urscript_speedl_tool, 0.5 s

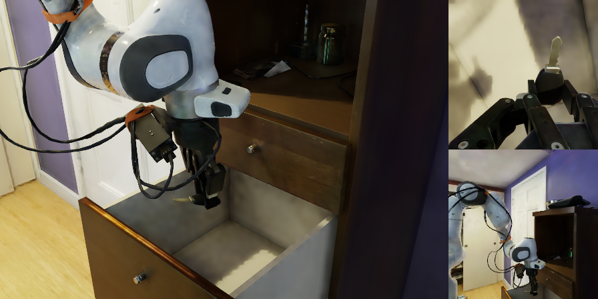R -31 433 687, 10 99 6, -46 -1 89, 32. Camera 512, 0 45 90, 100 0 0

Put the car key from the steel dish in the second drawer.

speedl(in_tool([0.000, 0.000, 0.119, 0.00, 0.00, 0.00]), a=5)
rq_move(255)
